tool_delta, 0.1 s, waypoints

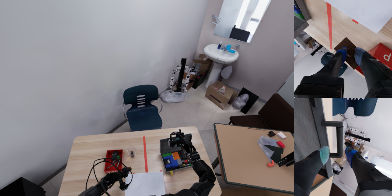R 227 1036 602, -17 60 78, -13 -80 59, 30. L -158 1156 373, 43 78 46, -79 57 -22, 15. Camera 1256, -1 71 70, 100 1 0

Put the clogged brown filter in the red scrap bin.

R500500500500499500499 L465522488495500503485
